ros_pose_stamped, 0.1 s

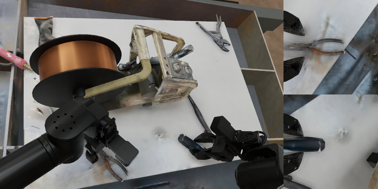R 312 -239 22, 21 30 -93, 82 -57 0, 38. L 302 94 17, -20 -17 -96, -66 75 0, 50. Camera 166 195 850, 37 -27 -89, -9 -96 26
right_pose: {position: {x: 0.3115, y: -0.2389, z: 0.0221}, orientation: {x: -0.870, y: -0.455, z: -0.169, w: 0.087}}
right_gripper: {position: 0.0376}
left_pose: {position: {x: 0.3021, y: 0.0943, z: 0.0170}, orientation: {x: 0.351, y: -0.927, z: 0.045, w: 0.125}}
left_gripper: {position: 0.0502}

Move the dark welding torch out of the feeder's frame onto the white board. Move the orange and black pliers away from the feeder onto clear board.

right_pose: {position: {x: 0.3118, y: -0.2395, z: 0.0204}, orientation: {x: -0.871, y: -0.453, z: -0.170, w: 0.087}}
right_gripper: {position: 0.0239}
left_pose: {position: {x: 0.3017, y: 0.0938, z: 0.0152}, orientation: {x: 0.350, y: -0.928, z: 0.046, w: 0.124}}
left_gripper: {position: 0.0464}
